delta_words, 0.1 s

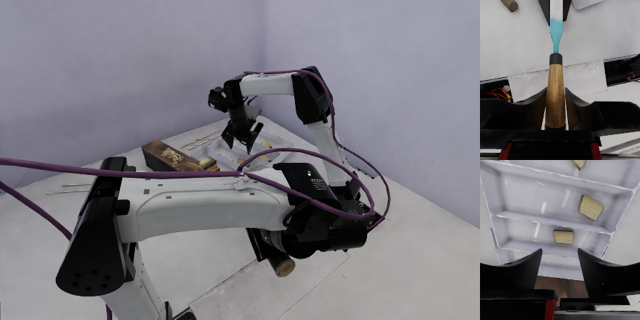R 2 547 814, 18 93 33, 86 1 -50, 72. L 50 448 335, -23 68 70, 90 -12 41, 33. Camera 633, 0 60 80, 100 0 0

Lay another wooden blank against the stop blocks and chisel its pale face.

R right 6 down 5 near 4 tipnear 2 cw 1 tipright 1 close 1 L right 0 tipaway 0 close 11
